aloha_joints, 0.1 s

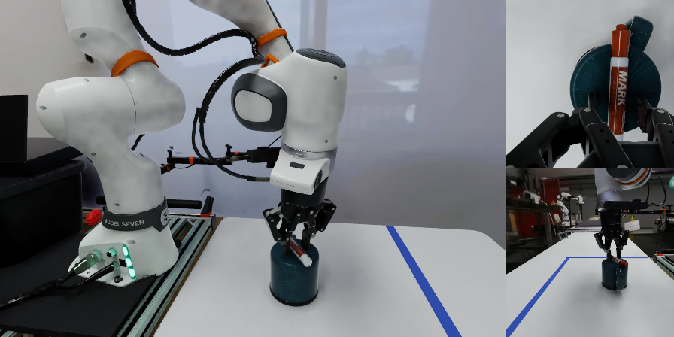R joints -34 -10 31 -164 26 147 35, 326 -13 111, -9 16 -98, 89 46 0, 40. Camera 323 -492 418, -15 94 -30, 99 15 -3
[-0.598, -0.181, 0.539, -2.854, 0.462, 2.565, 0.607, 0.46]

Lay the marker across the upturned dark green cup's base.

[-0.593, -0.188, 0.538, -2.850, 0.471, 2.557, 0.612, 0.46]
